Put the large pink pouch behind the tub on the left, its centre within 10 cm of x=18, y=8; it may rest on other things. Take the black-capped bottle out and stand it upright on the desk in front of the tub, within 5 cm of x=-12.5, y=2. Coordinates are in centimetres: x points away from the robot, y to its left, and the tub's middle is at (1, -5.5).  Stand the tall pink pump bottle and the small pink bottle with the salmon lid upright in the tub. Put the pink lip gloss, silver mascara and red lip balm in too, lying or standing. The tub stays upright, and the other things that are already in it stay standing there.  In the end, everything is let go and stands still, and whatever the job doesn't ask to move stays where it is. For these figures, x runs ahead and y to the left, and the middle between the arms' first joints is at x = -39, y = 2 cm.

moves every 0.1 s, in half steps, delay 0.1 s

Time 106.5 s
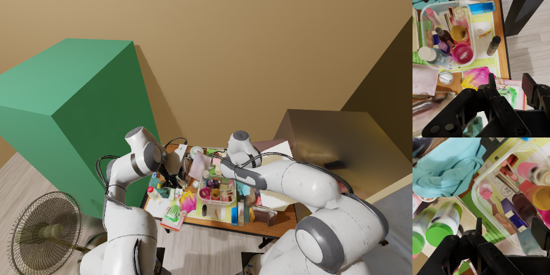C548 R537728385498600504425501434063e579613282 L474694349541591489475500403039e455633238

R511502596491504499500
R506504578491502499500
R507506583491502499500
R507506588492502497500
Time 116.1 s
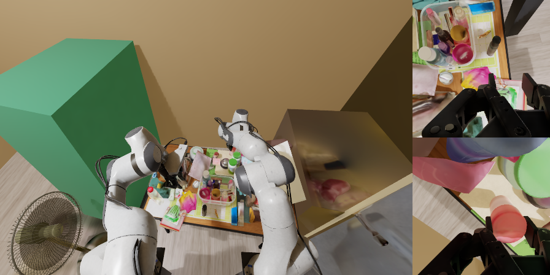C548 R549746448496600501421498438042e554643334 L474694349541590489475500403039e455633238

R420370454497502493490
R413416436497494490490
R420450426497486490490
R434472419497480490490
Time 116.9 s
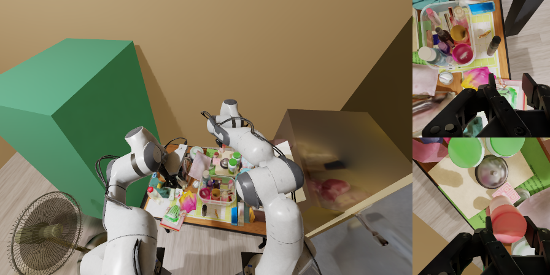C548 R529727434498600499432497427042e554631320 L474694349541590489475500403039e455633238

R505492399502464497490
R510492389504460498490
R513494394504462498490
R517496389504464498490
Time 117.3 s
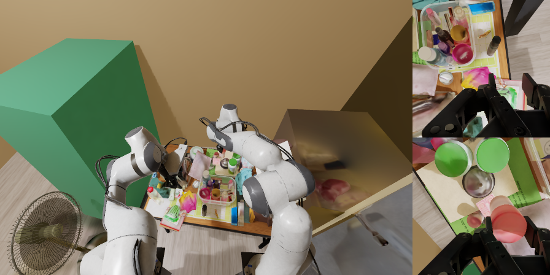C548 R529727421498600498446497416042e557624312 L474694349541590489475500403039e455633238

R516496387505462496490
R516498384505462496490
R515500381504464498490
R516500379504466498490
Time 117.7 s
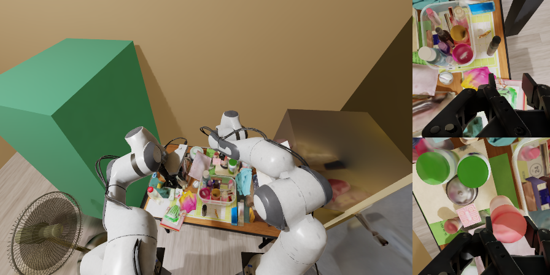C548 R530727407498600498462497408042e563619302 L474694349541590489475500403039e455633238

R520500382506466499490
R518500405506474499490
R517510407506476499490
R517522407506476499490
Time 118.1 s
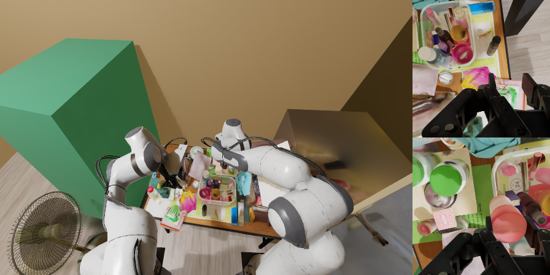C548 R531727394498600497474497403042e569615292 L474694349541590489475500403039e455633238

R515530406506474499490
R511554425506480499490
R511572446506486499490
R509566467504492498490
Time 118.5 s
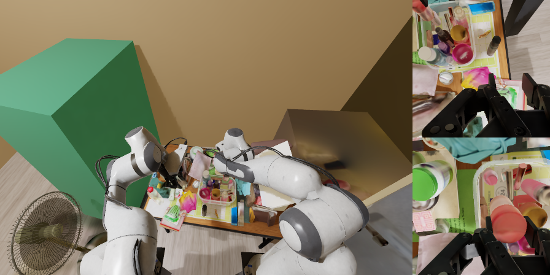C548 R532732384498600498483498402042e572614287 L474694349541590489475500403039e455633238

R507576483504494498490
R504584498504496498490
R500570503
R500576507
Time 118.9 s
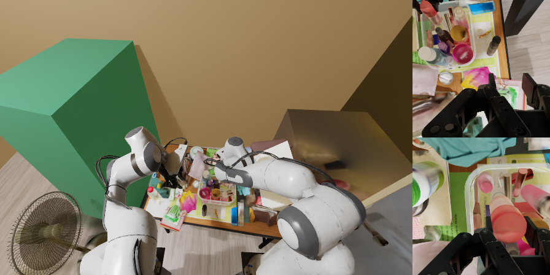C548 R533744381499600499485499401042e570614289 L474694349541590489475500403039e455633238

R496574512
R495560511
R497560508
R495554507
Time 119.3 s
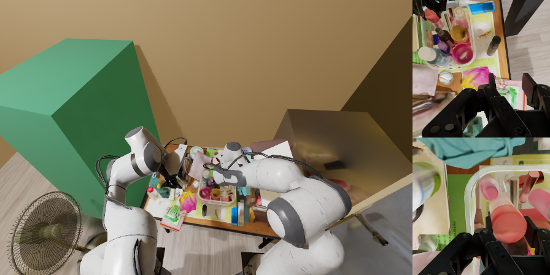C548 R533753382499600499486499401042e566616295 L474694349541590489475500403039e455633238

R495548507
R495540504
R495534504
R493528503
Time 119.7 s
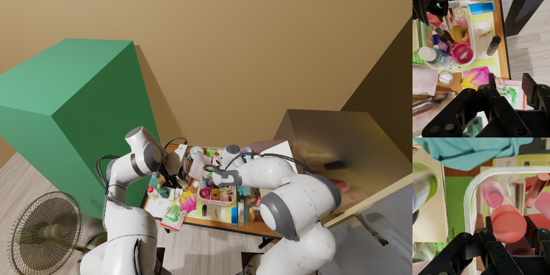C548 R534759383499600499485499401042e563618299 L474694349541590489475500403039e455633238

R493526503
R493526503
R494526501
R494526501
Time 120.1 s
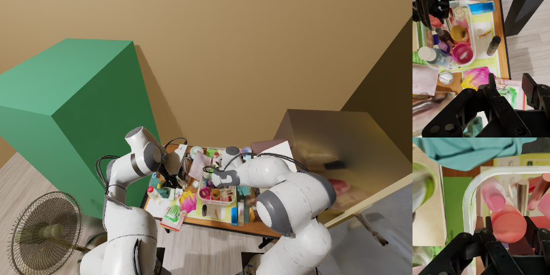C548 R533762383499600499486499401042e561619301 L474694349541590489475500403039e455633238

R494522501
R496516502
R496510502
R496506502
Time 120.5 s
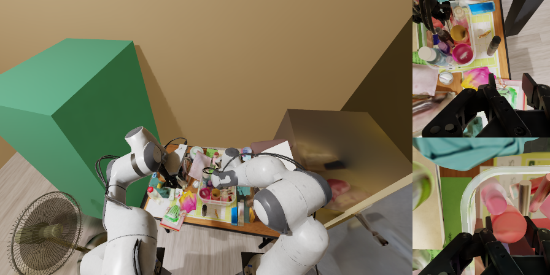C548 R533764383499600499486499401042e560619303 L474694349541590489475500403039e455633238

R496504502
R496504502
R496504502
R497504500
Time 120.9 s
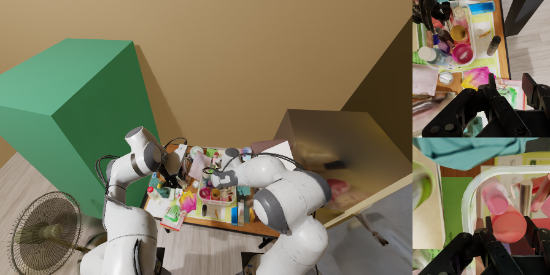C548 R533764383499600500486499401042e560619303 L474694349541590489475500403039e455633238

hold
hold
hold
hold
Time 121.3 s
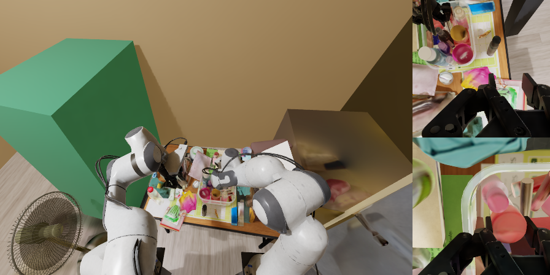C548 R533764383499600500486500401042e560619303 L474694349541590489475500403039e455633238

hold
R503502500498500499514
R503500500498500499510
R503500500500500500510
hold
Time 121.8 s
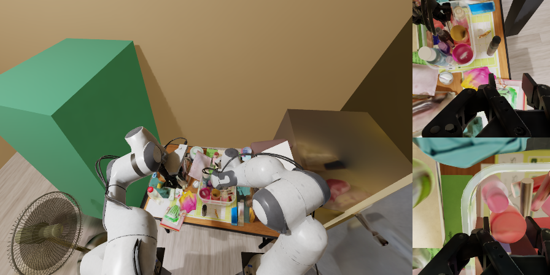C548 R533765383499600500486499401052e560620303 L474694349541590489475500403039e455633238

hold
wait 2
R500454500
R500410500
R500370497
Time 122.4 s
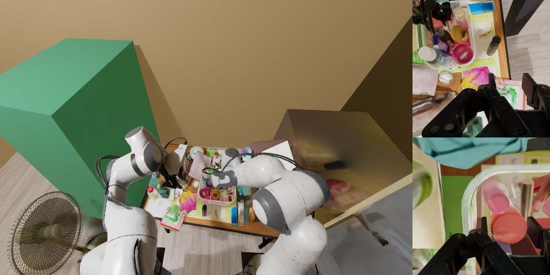C548 R533763384498600500486500401052e562618301 L474694349541590489475500403039e455633238

R502342494
R507330490
R509332487
R512336486499504494500
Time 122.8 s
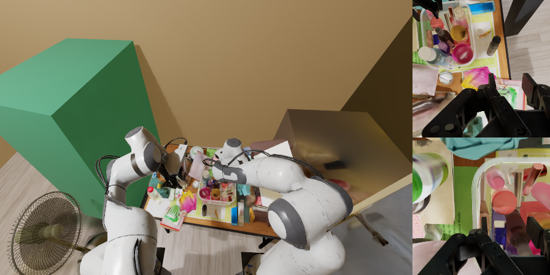C548 R531741385496600500488499401052e569615291 L474694349541590489475500403039e455633238

R515342489500504493500
R516346492500504493500
R515346493500504493500
R513392492501506491500
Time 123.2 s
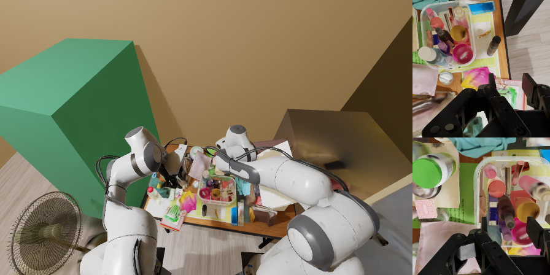C548 R531718384495600499489499401052e577613281 L474694349541590489475500403039e455633238

R515434493500506490500
R515474493500506490500
R513492495498506489500
R514496498500506490500
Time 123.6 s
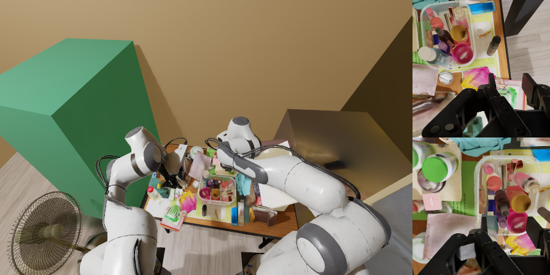C548 R531711383494600500488499401052e579613277 L474694349541590489475500403039e455633238

R514496498500506490500
R510494500501504491500
R506494502500502493500
R503494502
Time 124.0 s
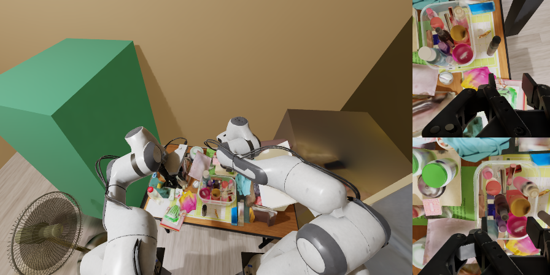C548 R533710383499600500487499401052e579613277 L474694349541590489475500403039e455633238

R503496502
hold
hold
hold
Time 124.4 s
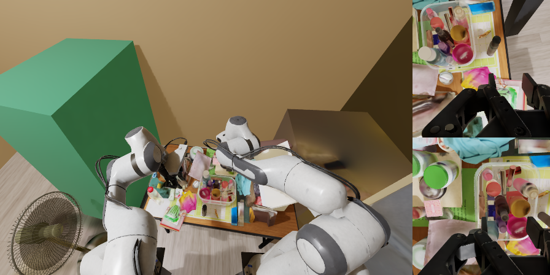C548 R533710383500600499486499401052e579613277 L474694349541591489475500403039e455633238

hold
hold
hold
hold
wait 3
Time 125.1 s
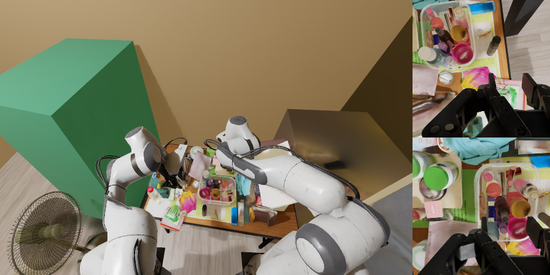C548 R533710383500600499486499401052e579613278 L474694349541591489475500403039e455633238

hold
hold
hold
hold
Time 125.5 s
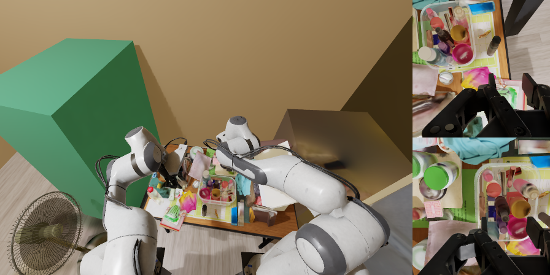C548 R533710383500600499486499401052e579613278 L474694349541591489475500403039e455633238

hold
hold
hold
hold
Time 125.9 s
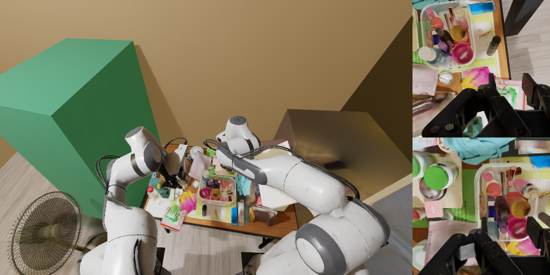C548 R533710383500600499486499401052e579613278 L474694349541591489475500403039e455633238

done
